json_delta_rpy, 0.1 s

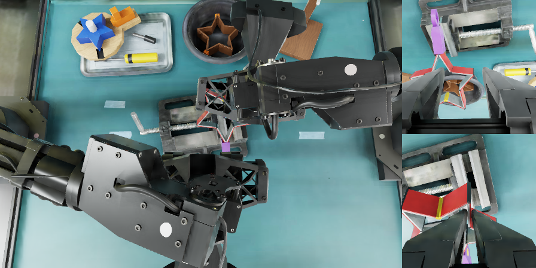R 24 -55 208, 28 4 -96, -10 -99 -7, 3. L -85 6 243, 33 0 -94, 1 100 0, 38. Camera -139 0 674, 23 2 -97, 0 -100 -2

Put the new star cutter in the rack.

{"right": {"position": {"x": -0.4, "y": 2.8, "z": -1.5}, "rotation": {"roll": -0.4, "pitch": 5.7, "yaw": -0.3}, "grip": 0.00}, "left": {"position": {"x": 0.3, "y": -2.7, "z": 0.1}, "grip": 0.51}}
